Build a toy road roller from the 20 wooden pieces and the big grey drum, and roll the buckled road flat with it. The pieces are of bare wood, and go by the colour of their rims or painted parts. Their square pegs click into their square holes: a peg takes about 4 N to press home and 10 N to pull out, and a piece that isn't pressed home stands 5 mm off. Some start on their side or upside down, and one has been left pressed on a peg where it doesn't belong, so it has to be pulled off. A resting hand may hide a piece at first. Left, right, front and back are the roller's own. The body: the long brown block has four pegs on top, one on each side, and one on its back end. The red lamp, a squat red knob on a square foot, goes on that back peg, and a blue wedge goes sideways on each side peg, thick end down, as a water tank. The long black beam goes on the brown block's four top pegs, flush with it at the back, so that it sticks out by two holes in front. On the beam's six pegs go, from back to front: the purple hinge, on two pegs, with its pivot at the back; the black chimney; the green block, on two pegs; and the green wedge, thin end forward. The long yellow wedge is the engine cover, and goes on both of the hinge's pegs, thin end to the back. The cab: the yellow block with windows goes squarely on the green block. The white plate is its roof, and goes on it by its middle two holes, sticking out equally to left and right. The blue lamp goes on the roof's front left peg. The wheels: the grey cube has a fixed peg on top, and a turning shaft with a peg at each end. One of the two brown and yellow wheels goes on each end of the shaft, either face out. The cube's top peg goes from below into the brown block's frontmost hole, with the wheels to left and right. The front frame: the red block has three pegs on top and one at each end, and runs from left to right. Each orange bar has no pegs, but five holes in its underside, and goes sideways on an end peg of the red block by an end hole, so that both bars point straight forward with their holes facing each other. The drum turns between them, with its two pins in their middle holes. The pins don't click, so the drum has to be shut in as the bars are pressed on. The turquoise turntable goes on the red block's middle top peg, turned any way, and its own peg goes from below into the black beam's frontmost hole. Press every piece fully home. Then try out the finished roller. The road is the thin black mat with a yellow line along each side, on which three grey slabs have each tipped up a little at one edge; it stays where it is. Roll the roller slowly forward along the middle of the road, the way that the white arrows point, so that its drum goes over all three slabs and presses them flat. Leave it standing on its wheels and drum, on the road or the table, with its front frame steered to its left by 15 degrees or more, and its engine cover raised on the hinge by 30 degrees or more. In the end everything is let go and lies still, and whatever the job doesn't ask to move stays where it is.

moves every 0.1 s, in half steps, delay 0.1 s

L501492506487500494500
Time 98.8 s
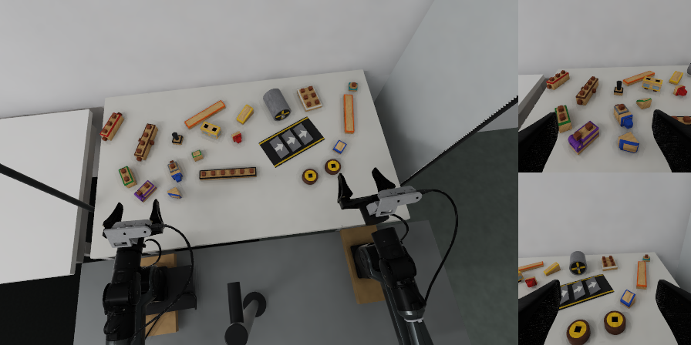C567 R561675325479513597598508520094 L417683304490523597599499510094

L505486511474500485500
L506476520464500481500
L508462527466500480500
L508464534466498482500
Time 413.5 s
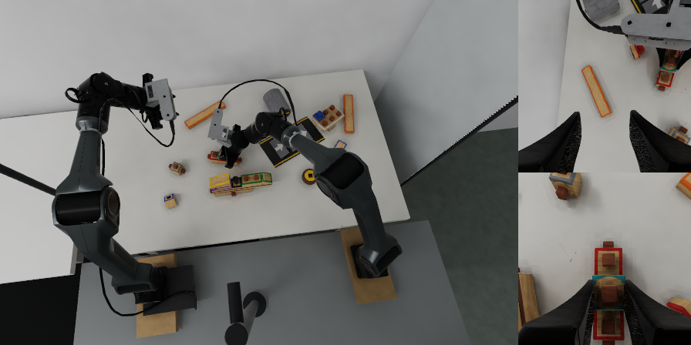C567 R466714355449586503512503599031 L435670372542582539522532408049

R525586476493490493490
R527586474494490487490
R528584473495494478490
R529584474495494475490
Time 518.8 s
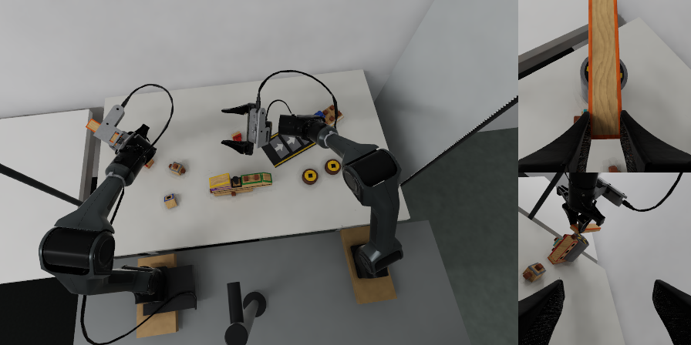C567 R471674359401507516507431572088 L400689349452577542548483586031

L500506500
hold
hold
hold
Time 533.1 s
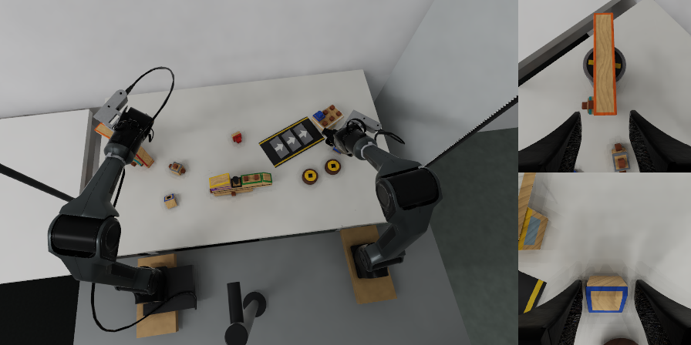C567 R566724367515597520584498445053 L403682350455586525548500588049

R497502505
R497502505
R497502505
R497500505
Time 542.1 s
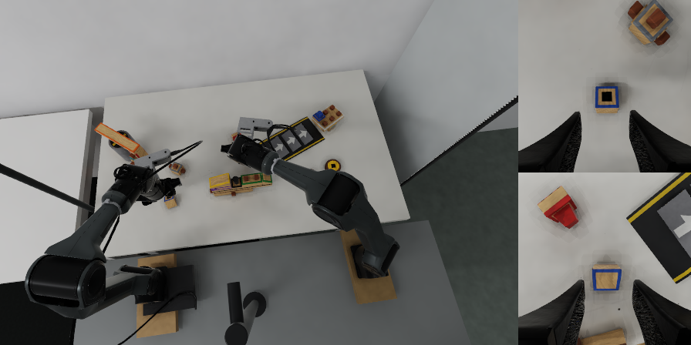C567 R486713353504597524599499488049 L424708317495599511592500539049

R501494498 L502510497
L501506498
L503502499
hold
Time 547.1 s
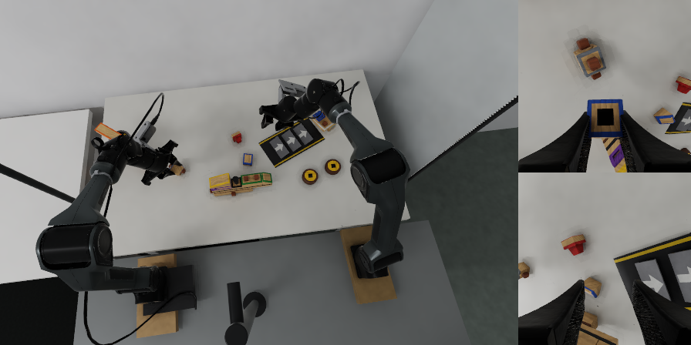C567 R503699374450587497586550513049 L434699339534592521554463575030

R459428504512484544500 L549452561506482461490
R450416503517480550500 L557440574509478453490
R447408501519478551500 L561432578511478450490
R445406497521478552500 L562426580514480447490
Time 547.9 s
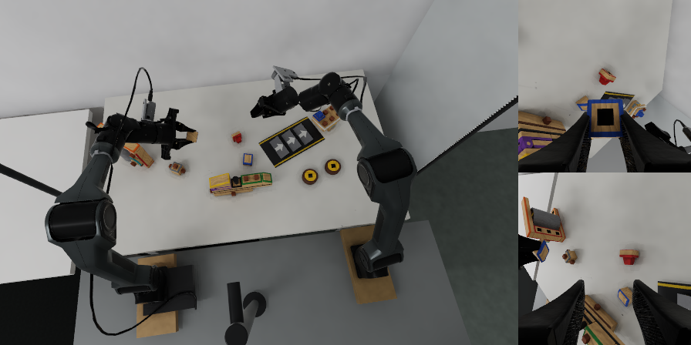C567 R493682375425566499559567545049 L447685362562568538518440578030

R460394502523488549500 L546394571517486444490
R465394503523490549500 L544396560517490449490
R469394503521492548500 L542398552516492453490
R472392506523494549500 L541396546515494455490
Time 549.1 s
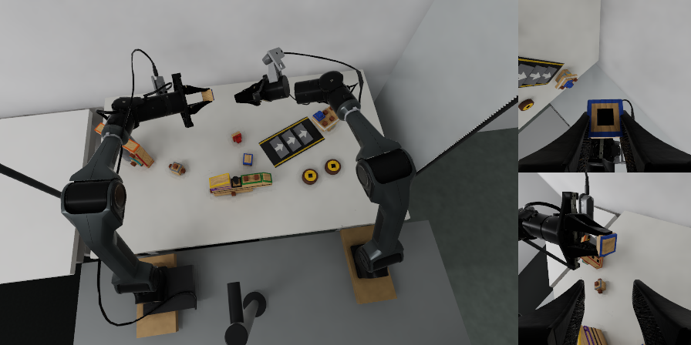C567 R483663376409540506532561573049 L461668381580534550483432572030

R487456506493500524500 L551434481508512481490
R489458505493500522500 L545434482508510481490
R492464502495500518500 L540434483508508481490
R495470497495500516500 L540434483508508481490
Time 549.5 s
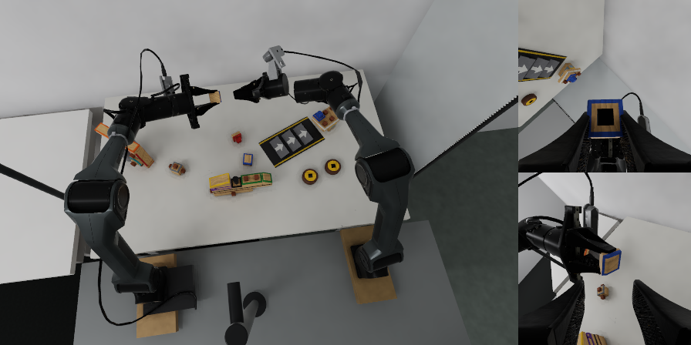C567 R482661377407536507529563572049 L465668379582534547486432572030

R496476495495498511500 L540434483508508481490
R498486496498498506500 L540434483508508481490
R499494497 L534434484508506481490
L528434487508506481490
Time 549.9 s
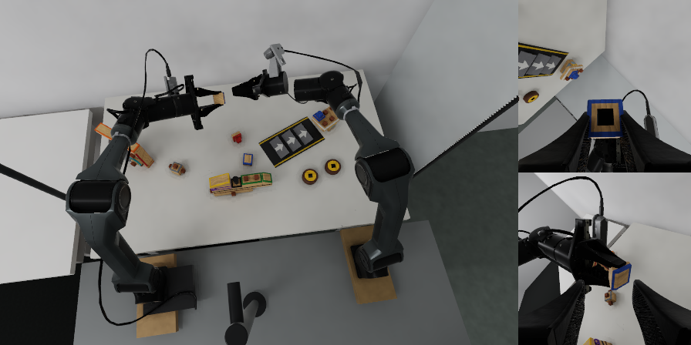C567 R481658377405531506526565571049 L468668378583533545488432573031

L524434489508504481490
L521434490508504481490
L521434490508504481490
L521434490508504481490
L518440490507504483490
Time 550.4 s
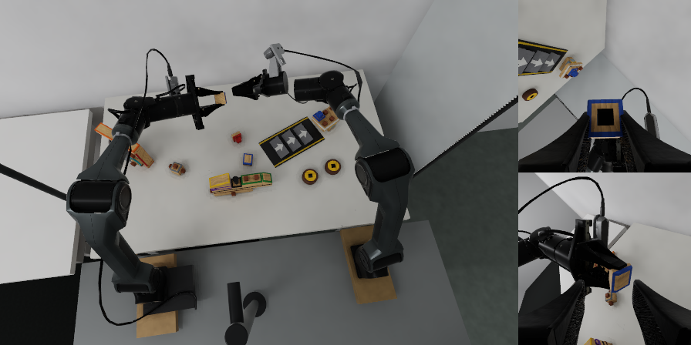C567 R481657377405530506525565571049 L469666378584532545487433573031

L513452492506502487490
L508468496504500493490
L504484498
hold
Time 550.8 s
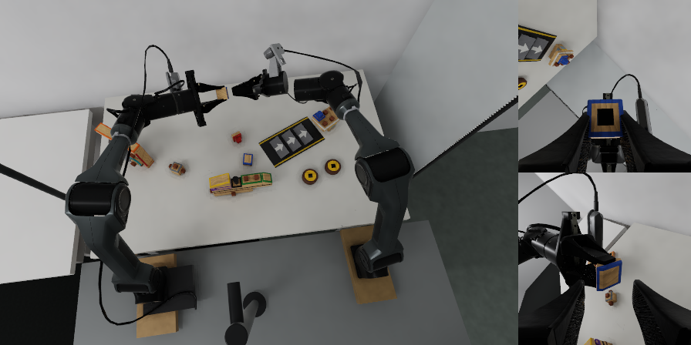C567 R481657377405530506525565571049 L472660377586525544484431571031

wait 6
R481506500497502501500
R467512500
R461512501
R462512504
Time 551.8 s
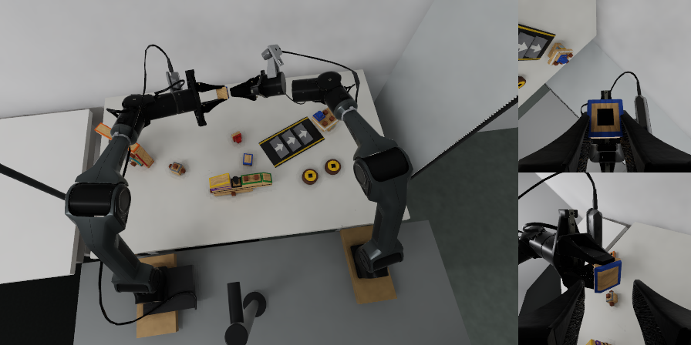C567 R478659376405530505525566571049 L472659377586525545483431571031

R467508507
R473506511
R479504510
R483502508
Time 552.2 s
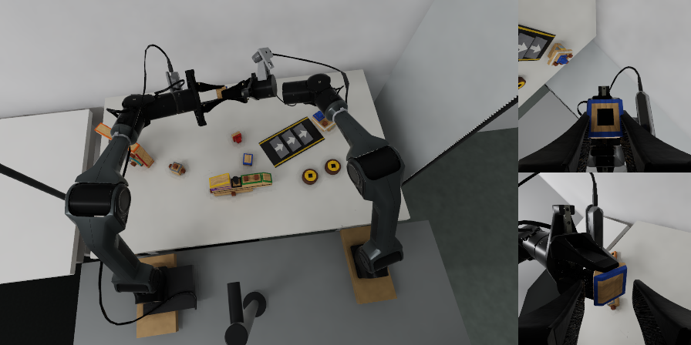C567 R473661376405530505525566571049 L472659377586525545483431571031

R484500506
R483500508
R481500507
R486500507
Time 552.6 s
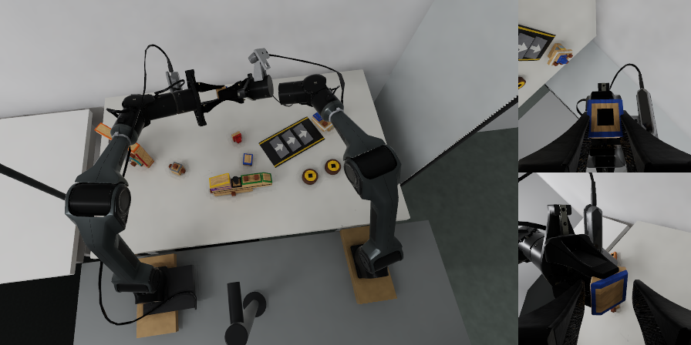C567 R471661377405530505525567570049 L472659377586525545483431571031

R489498505
R494496506
R497494505
R497494505
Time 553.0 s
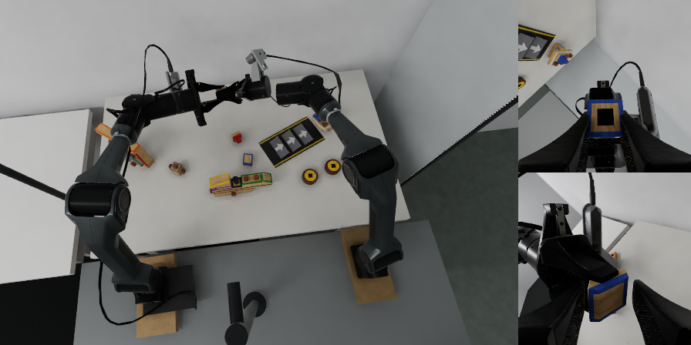C567 R470662377405530505525567570049 L472659377586525545483431571031

R497494505
R498494503502504501460
R499496502502502501460
R500496500502500501466
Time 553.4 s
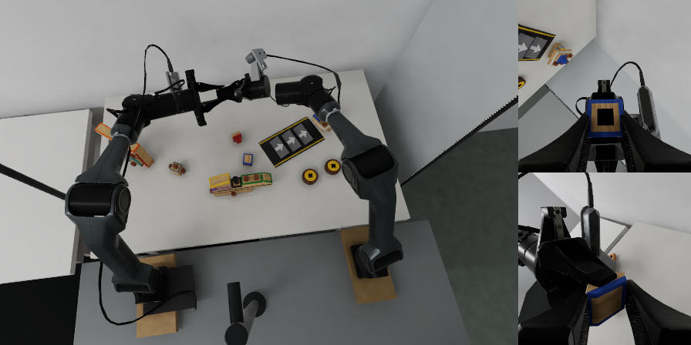C567 R469662377405530506526567570031 L472660377586525545483431571031

R502498501500500500470
R502498501500500500470
R502498501500500500470
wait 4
L500500500500502500519
L500500500500502500519
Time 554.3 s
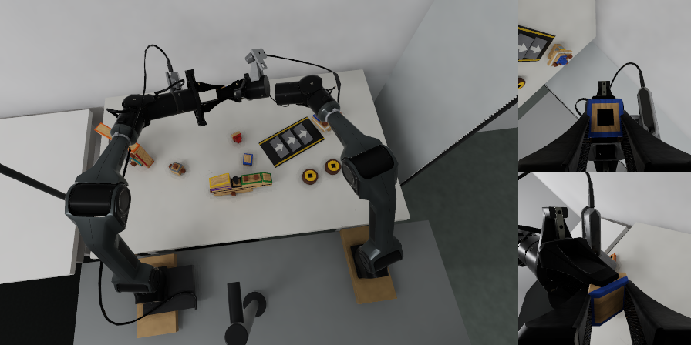C567 R469662377405530506526567570031 L472660377586525545483431571031

L500500500500502500516
hold
hold
hold
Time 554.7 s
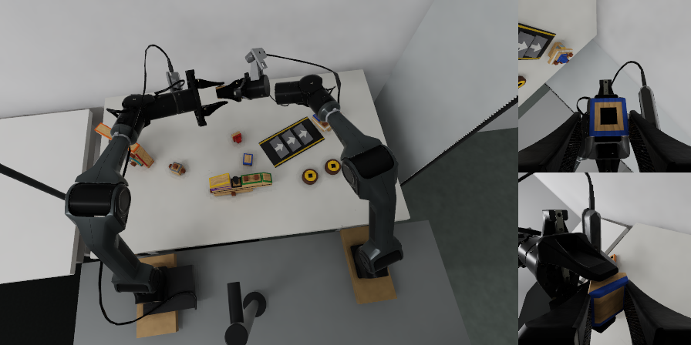C567 R469661377405530506526567570031 L472659377586525544484431571048

hold
L472498491
L446492481
L430486468
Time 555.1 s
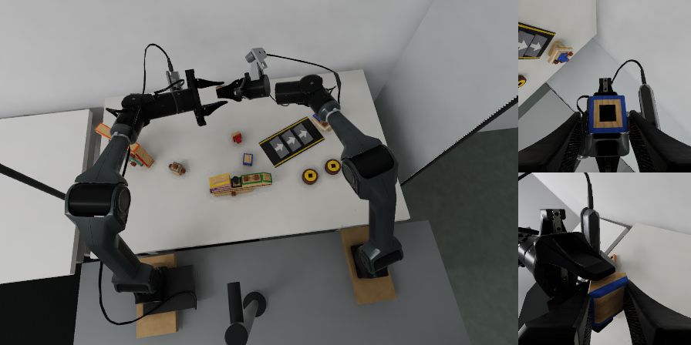C567 R469661378405530506526567570031 L471659376587525544484431571048

L423482461
R504524491489502491490 L452486468
R509546482476504482490 L477494480
R517564475465506472490 L493502493
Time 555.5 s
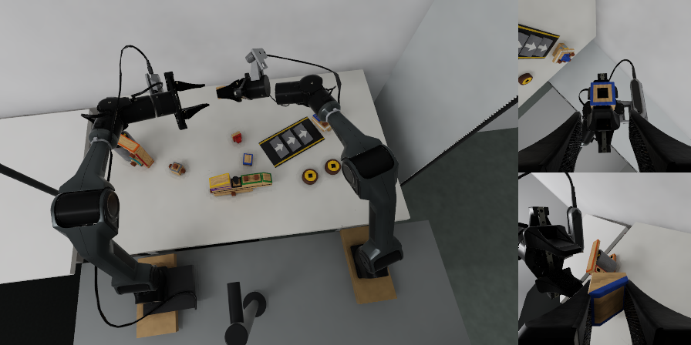C567 R470663377405532506527568568031 L460656372586525544483431571048

R519570472463508469490 L499506494
R523570469463508469490 L499506497
R525572469466510468490 L498504499
R528572468466512468490
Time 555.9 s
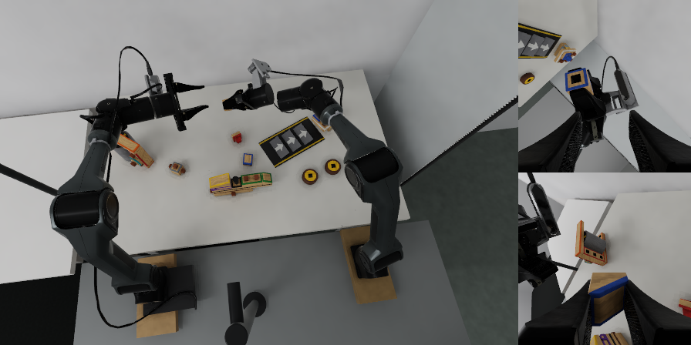C567 R474674373413548501543576549031 L460656371586525544484431571048

R531572468467512466490
R534572470470514466490
R540572472470516466490
R546574470471518464490
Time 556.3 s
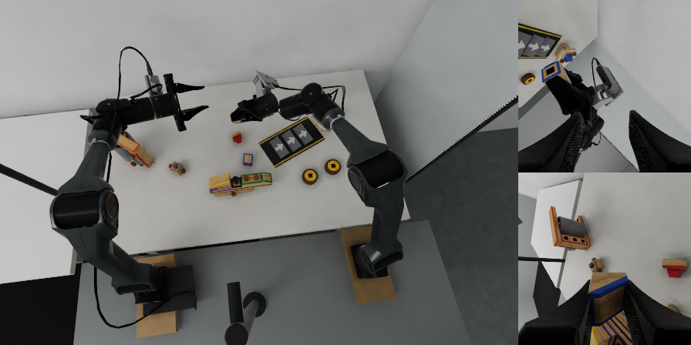C567 R479683369421561498557575533031 L460656371586525544484431571048

R549574470472518462490
R552572472474520464490
R556572473477520463490
R563570474479522462490
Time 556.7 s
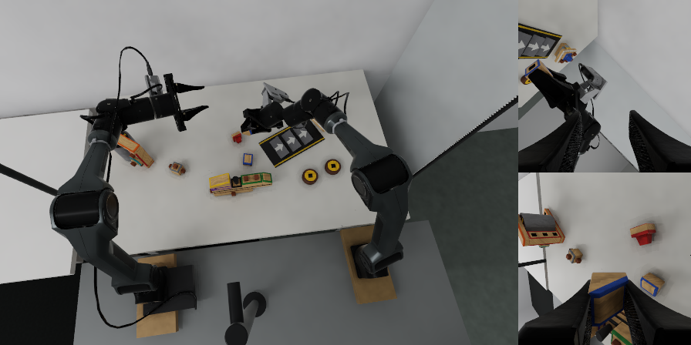C567 R487692364432573495572568513031 L460656371586525544484431571048

R566570476480522461490
R570568477482524459490
R572568478484524458490
R576568476487526458490
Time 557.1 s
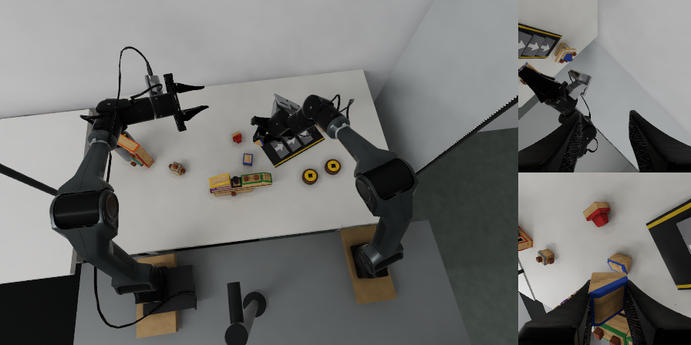C567 R497700360445583492583555494031 L460656371586525544484431571048

R577566474488524456490
R576564471492524454490
R578562470495524453490
R571556468499520454490
